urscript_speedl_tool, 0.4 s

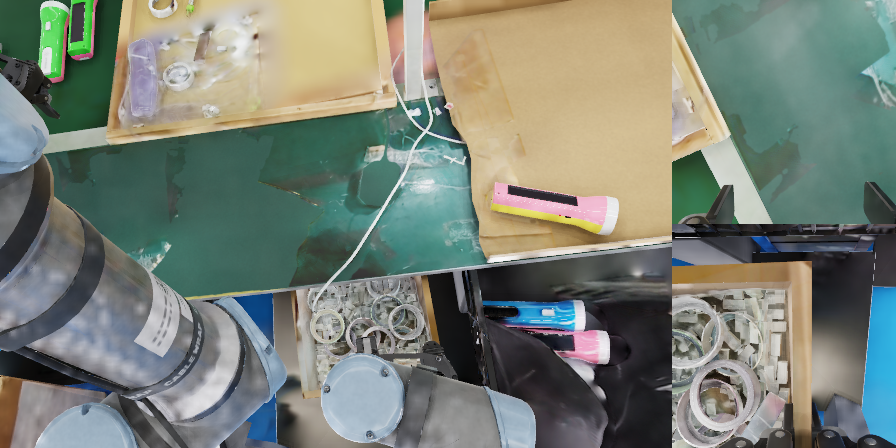R -52 818 108, -2 99 16, 12 17 -98, 12. L -533 641 446, 0 100 0, -33 0 -94, 87. Camera 763, -12 91 40, 99 13 0

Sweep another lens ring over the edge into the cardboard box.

speedl(in_tool([0.005, 0.059, -0.010, 0.00, 0.00, 0.00]), a=5) # right
rq_move(255) # right
speedl(in_tool([0.001, -0.001, 0.000, 0.00, 0.00, 0.00]), a=5) # left
rq_move(0) # left
